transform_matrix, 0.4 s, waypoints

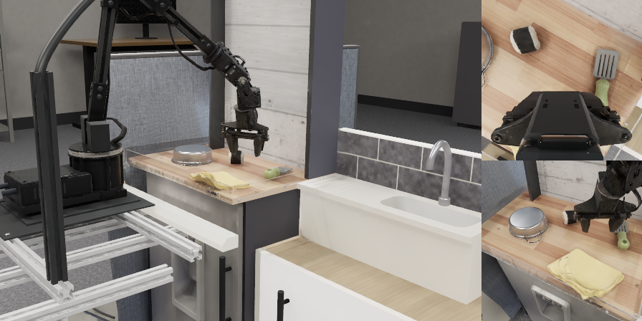R 311 -47 56, 24 17 -96, 50 -87 -3, 43. Camera -426 -921 322, 62 75 -25, 77 -64 1
matrix: 0.832 0.499 0.243 0.311 0.470 -0.866 0.169 -0.047 0.294 -0.026 -0.955 0.056; gripper: 0.043

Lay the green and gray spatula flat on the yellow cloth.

matrix: 0.929 0.369 0.025 0.342 0.369 -0.929 -0.007 -0.097 0.021 0.016 -1.000 0.050; gripper: 0.042
